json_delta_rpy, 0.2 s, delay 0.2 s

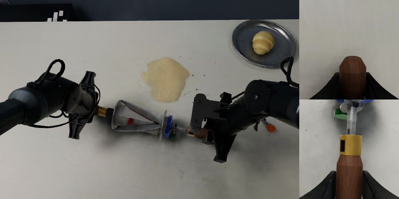R 302 -126 45, 9 27 -96, 97 -23 2, 28. L 382 176 36, 33 -5 -94, 91 -23 33, 28. Camera 66 22 640, 49 -1 -87, -1 -100 0

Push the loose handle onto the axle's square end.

{"right": {"position": {"x": 0.8, "y": 3.5, "z": -0.4}, "rotation": {"roll": 0.1, "pitch": 0.7, "yaw": -0.2}, "grip": 0.00}, "left": {"position": {"x": 1.9, "y": -0.4, "z": 1.2}, "grip": 0.00}}
